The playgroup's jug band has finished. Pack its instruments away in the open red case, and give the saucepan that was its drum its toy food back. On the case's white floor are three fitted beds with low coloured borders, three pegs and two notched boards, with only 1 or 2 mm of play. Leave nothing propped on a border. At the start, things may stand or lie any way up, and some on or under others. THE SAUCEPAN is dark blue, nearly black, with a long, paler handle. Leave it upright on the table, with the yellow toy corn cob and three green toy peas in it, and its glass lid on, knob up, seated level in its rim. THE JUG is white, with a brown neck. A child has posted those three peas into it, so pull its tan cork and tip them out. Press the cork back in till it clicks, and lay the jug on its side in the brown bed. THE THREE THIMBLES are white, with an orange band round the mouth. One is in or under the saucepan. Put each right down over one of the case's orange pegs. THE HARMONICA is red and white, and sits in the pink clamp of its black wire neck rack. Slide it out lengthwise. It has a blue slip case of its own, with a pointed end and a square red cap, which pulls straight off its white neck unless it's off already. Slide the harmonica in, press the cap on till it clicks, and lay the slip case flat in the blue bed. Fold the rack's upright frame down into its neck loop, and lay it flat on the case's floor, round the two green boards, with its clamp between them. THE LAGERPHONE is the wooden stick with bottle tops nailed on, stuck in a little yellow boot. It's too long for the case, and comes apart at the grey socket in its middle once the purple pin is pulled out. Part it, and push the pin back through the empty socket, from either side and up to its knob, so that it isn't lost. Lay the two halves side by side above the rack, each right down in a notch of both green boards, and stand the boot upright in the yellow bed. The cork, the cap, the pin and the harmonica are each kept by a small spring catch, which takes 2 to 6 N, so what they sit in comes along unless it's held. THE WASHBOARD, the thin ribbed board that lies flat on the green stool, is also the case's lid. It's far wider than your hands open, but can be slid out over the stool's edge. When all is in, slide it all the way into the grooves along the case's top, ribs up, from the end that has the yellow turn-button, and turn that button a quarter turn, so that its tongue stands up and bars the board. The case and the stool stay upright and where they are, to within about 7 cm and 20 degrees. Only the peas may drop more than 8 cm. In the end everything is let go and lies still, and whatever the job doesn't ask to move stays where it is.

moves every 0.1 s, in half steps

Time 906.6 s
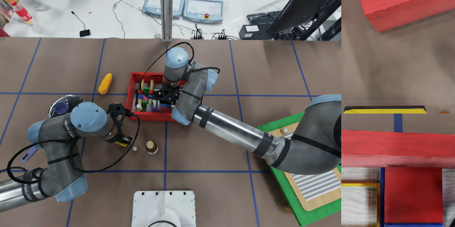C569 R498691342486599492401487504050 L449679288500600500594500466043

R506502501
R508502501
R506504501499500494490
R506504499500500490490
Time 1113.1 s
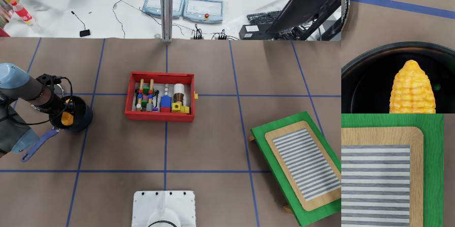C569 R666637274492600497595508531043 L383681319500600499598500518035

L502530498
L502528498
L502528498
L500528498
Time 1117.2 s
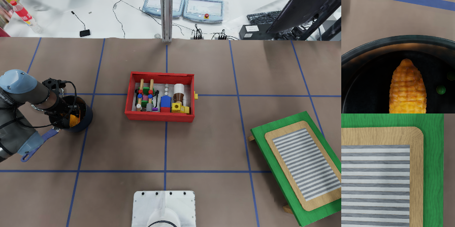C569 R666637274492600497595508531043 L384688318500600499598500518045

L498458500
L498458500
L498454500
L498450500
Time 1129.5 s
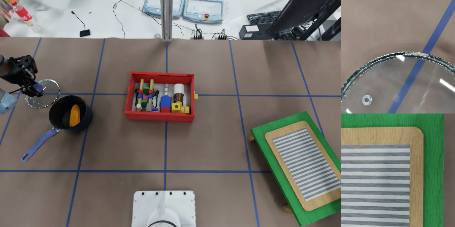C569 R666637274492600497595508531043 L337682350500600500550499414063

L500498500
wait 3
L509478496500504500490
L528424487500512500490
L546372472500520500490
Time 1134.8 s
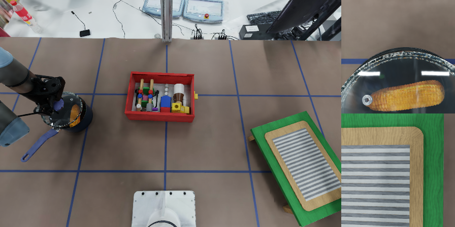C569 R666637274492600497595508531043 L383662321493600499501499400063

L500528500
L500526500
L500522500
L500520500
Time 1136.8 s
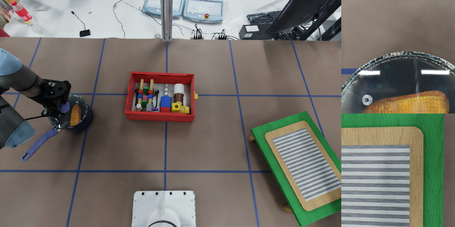C569 R666637274492600497595508531043 L385668321496600499500499400063

L496504503501498494490
L494504503
L494506503499498494490
L494504503
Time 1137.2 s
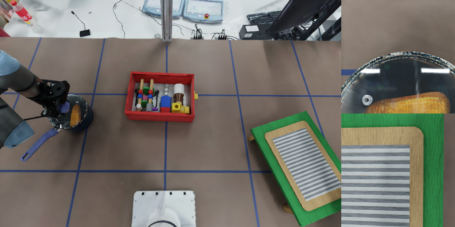C569 R666637274492600497595508531043 L385668321499600499501499400063

L494504501
L494504501
L496502501
hold
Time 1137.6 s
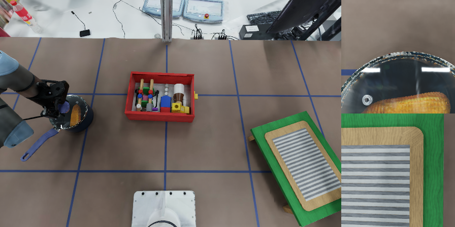C569 R666637274492600497595508531043 L385669321500600499501499400063

hold
hold
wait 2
L498500502500500500514
L500498500500500500513
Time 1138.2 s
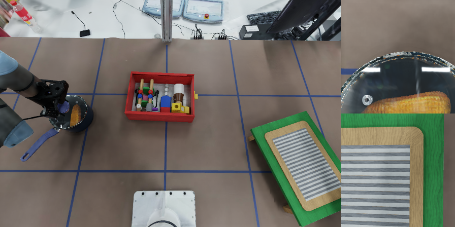C569 R666637274492600497595508531043 L384669321500600499501499400063

L500498500500500500513
L500498500500500500513
L500486500500500500513
L502476500
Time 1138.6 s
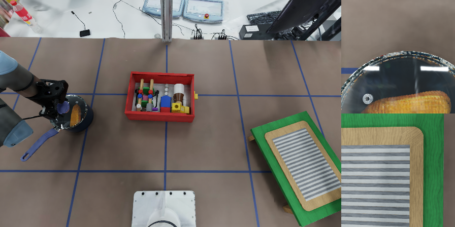C569 R666637274492600497595508531043 L384669321500600499501499400076

L502464500
L502456500
L502454500
L502452500
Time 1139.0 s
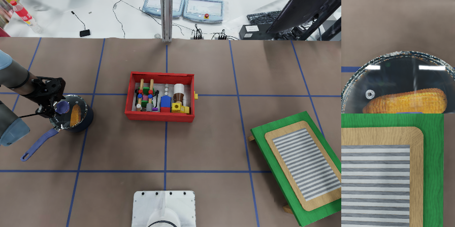C569 R666637274492600497595508531043 L384665321500600499501499400076

L502450500
L502450502
L502450502
L502450502
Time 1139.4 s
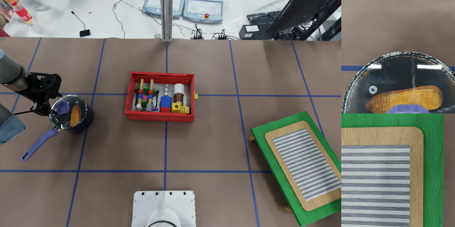C569 R666637274492600497595508531043 L384658321500600499501499400076

L502460502
L502472500
L502484500
L504492499
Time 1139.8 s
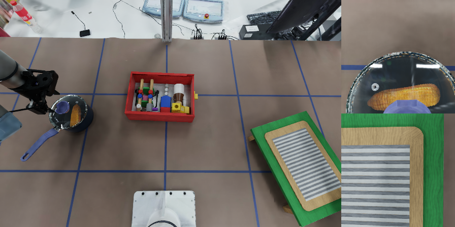C569 R666637274492600497595508531043 L384654321500600499502499400076

L504496499
L504498499
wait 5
L489494498
L479488498
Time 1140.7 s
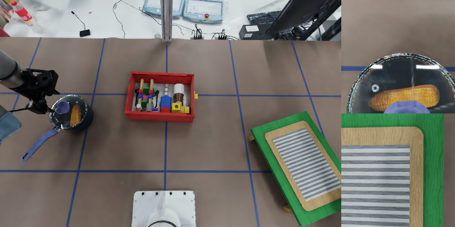C569 R666637274492600497595508531043 L384654321500600499501499400076

L469482495
L459478495
L457476496
L460478495
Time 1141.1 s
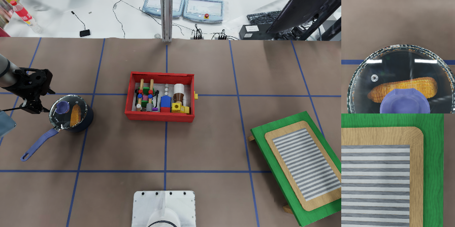C569 R666637274492600497595508531043 L380651320500600499501499400076

L460478495
L460478495
L459476495
L456474494
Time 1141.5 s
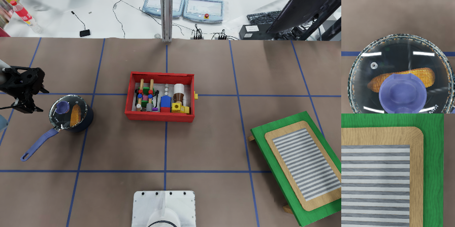C569 R666637274492600497595508531043 L376649320500600499501499400076

L454474494502500500500
L460478495
L460478495
L460476495
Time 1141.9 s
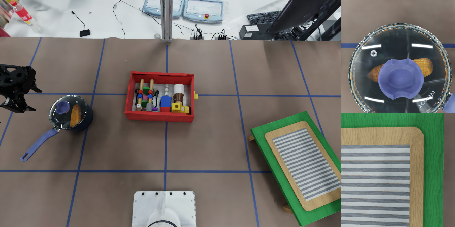C569 R666637274492600497595508531043 L372646319500600499501499400076

L459476495
L456474494
L454474494
L460478495
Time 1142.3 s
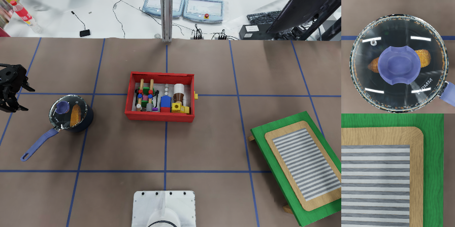C569 R666637274492600497595508531043 L366643318500600500501500400076

L469484495
L479490498
L487494498
L492496499
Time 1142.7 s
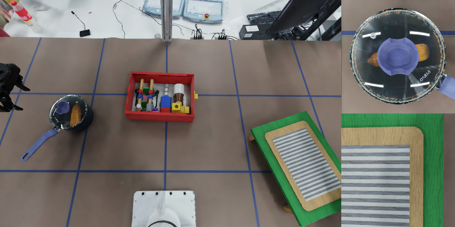C569 R666637274492600497595508531043 L364642318500600500501500400076

L496498499
L496498499
hold
hold
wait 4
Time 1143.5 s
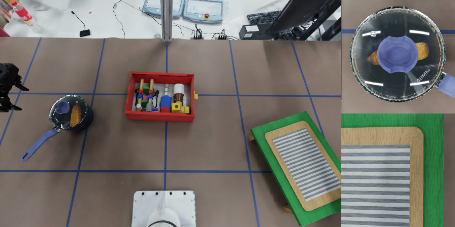C569 R666637274492600497595508531043 L363641318500600500501500400076

R500512500500500500540
R498524500500500500540
R498536498500500500540
R498544498500500500540
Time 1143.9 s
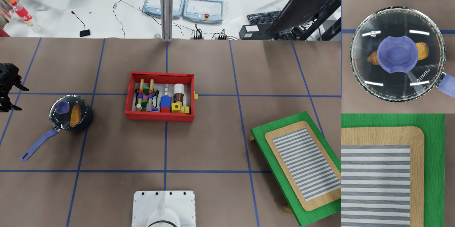C569 R665639274492600497595508532053 L363641318500600500501500400076

R497542496500500500534
R495542497500500500519
R495544497
R495546497
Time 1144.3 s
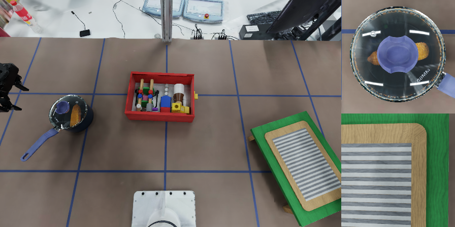C569 R665644274492600498594508532086 L363641318500600500501500400076

R495548497
R496544499
R495544497
R495546497
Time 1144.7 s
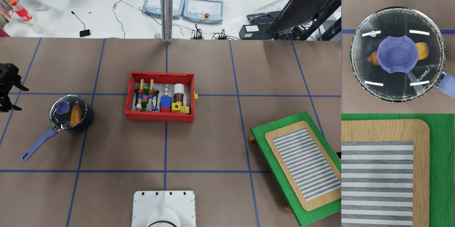C569 R664649274492600498594508532087 L363641318500600500501500400076

R495548497
R495550497
R498544498
R496544499
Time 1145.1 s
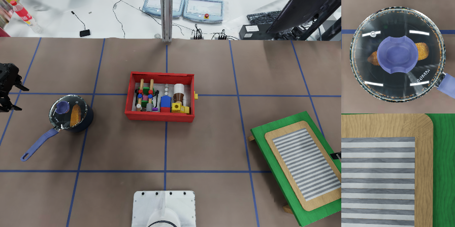C569 R664655274492600497595508532087 L363641318500600500501500400076

R496544499
R496546499
R494546499
R494544499
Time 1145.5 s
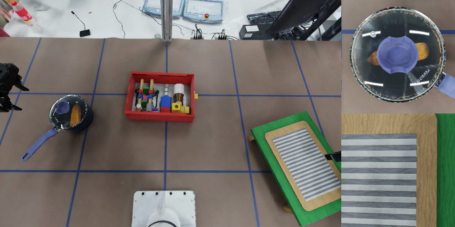C569 R663661273492600497595508532087 L363641318500600500501500400076

R494540501
R496538501
R496534501
R496532499
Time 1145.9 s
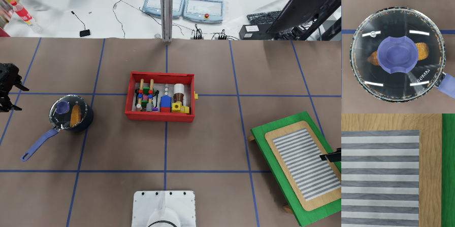C569 R663665273492600497595508532087 L363641318500600500501500400076

R496528499
R496526499
R496524501
R498518500
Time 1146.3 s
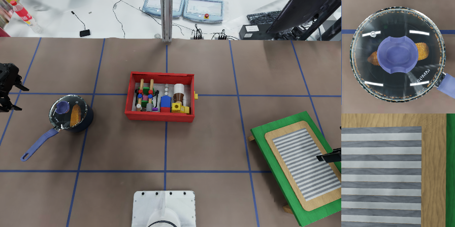C569 R662668273492600497595508532087 L363641318500600500501500400076

R498516500
R498516500
R496514501
R496514501
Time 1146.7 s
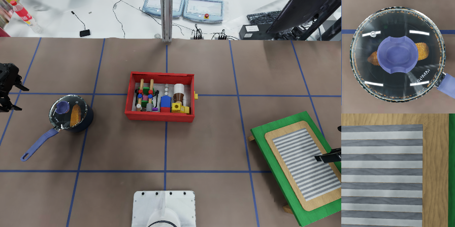C569 R662670273492600497595508532087 L363641318500600500501500400076

R496514501
R498512500
R498510500
R498510500
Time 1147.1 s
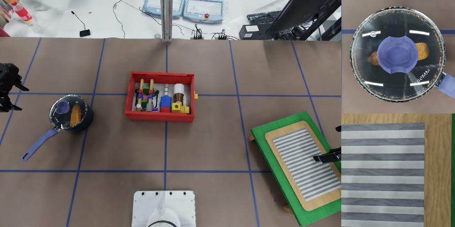C569 R662672273492600497595508532087 L363641318500600500501500400076

R498510500
R498510500
R498510500
R498508500
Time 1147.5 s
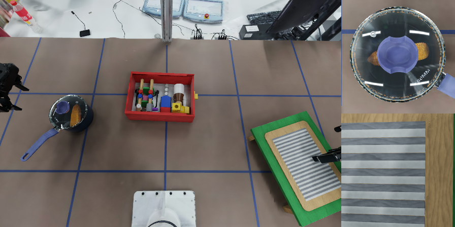C569 R662673273492600497595508532087 L363641318500600500501500400076

R498508500
R498508498
R498508498
R496510501
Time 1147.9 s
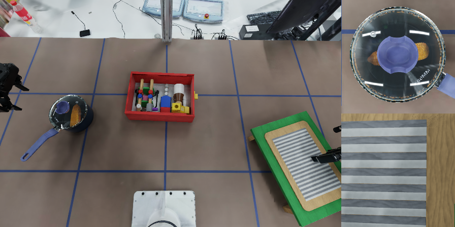C569 R661674273492600497595508532087 L363641318500600500501500400076

R496508501
R498508500
R498504500
hold
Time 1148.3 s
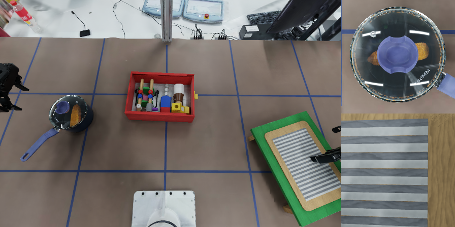C569 R661674273492600497595508531087 L363641318500600500501500400076

hold
hold
R500504500
R500504500
R500504500
hold
hold
R500504500
hold
hold
hold
R500504500
R500504500
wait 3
R500504500
R500502500
hold
R500500500
hold
R498498500
hold
R498496500
R498496500
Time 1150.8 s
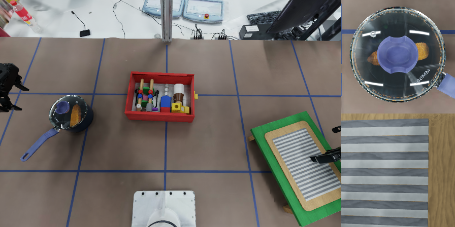C569 R661674273492600497595508532087 L363641318500600500501500400076

R494496499
R489496498
R483498495
R478500492
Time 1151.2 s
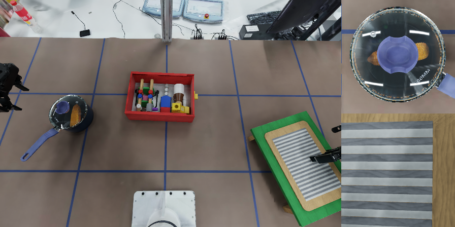C569 R660674273492600498594508532087 L363641318500600500501500400076

R472500489
R465500486
R467500488
R465500488
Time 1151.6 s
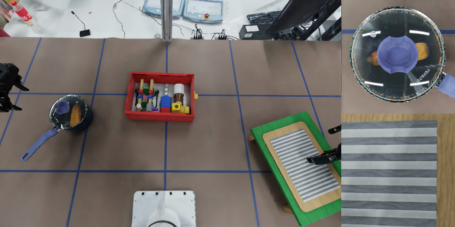C569 R656674271492600498595508532087 L363641318500600500501500400076

R463498486
R468498490
R467498488
R467500488
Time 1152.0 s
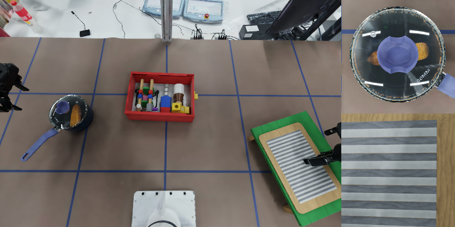C569 R652674270492600498595508532087 L363641318500600500501500400076

R468500490
R474500490
R476500492
R478500492
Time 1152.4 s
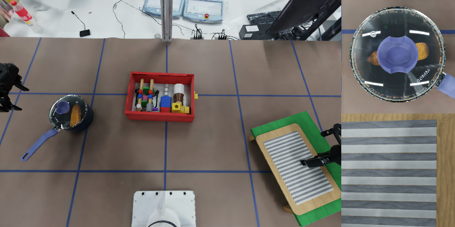C569 R649674269492600498595508532087 L363641318500600500501500400076

R478500492
R478500492
R480500491
R481498493
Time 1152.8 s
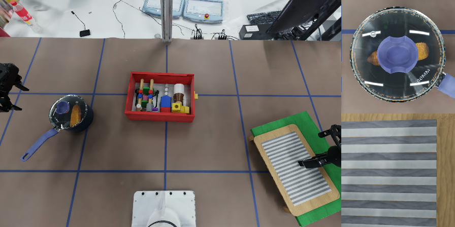C569 R646674268492600498595508532087 L363641318500600500501500400076

R482498493
R485498495
R487500494
R487500494
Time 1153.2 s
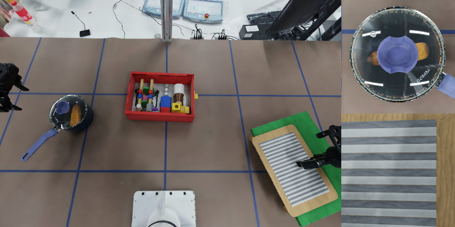C569 R645674268492600498594508532087 L363641318500600500501500400076

R489500494
R489500496
R491500495
R493500497
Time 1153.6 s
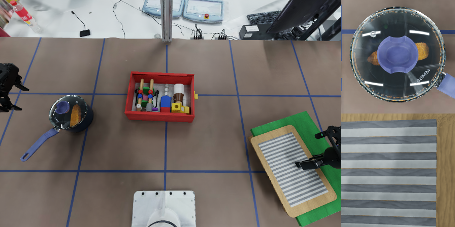C569 R643674267492600498594508532087 L363641318500600500501500400076

R493500497
R493500497
R493500497
R491500495
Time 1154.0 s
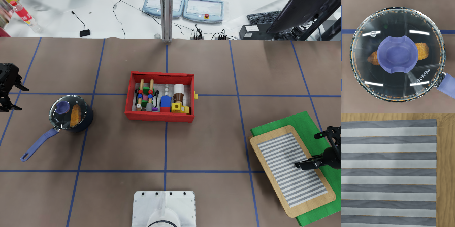C569 R642674267492600498595508532087 L363641318500600500501500400076

R493500497
R493500497
R493500497
R493500497
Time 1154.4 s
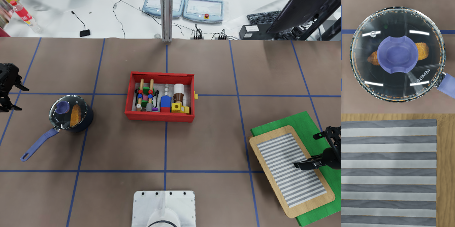C569 R642674267492600498595508532087 L363641318500600500501500400076

R491500495
R493500497
R495500497
hold
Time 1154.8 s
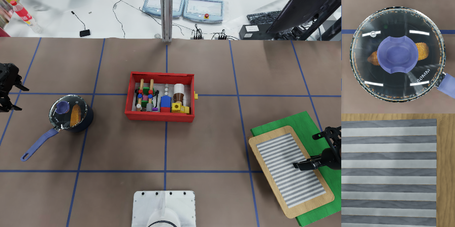C569 R641674266492600498595508532087 L363641318500600500501500400076

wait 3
R502486500
R504476501
R507464503
R509458503
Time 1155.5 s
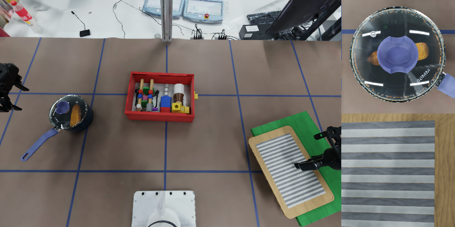C569 R641672266492600498594508532087 L363641318500600500501500400076

R509454503
R509454503
R507466503
R505476503
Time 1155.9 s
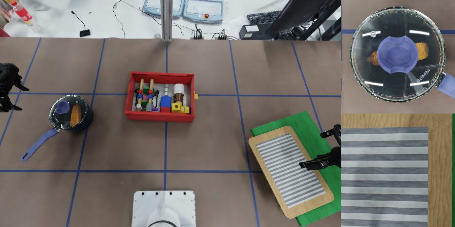C569 R642666266492600498594508532087 L363641318500600500501500400076

R502486502
R502494502
hold
hold
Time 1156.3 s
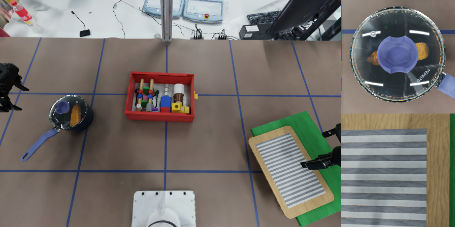C569 R642665267492600498594508532087 L363641318500600500501500400076

hold
R498496498500504500500
R492484487498510500500
R481468473494520501500
R468448457490532500500
R455428439486544500500
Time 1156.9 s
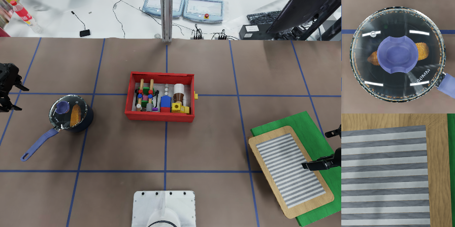C569 R641663265492600497596509527087 L363641318500600500501500400076

R444408425482556499500
R434392414478566500500
R429378407475572498500
R424370404473574497500
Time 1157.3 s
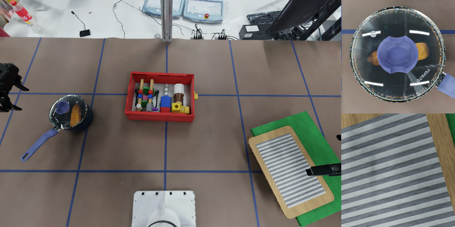C569 R633650254490599490599510498087 L363641318500600500501500400076

R422366404473574495500
R423368408473572495500
R426374414474568492500
R434386424478560492500
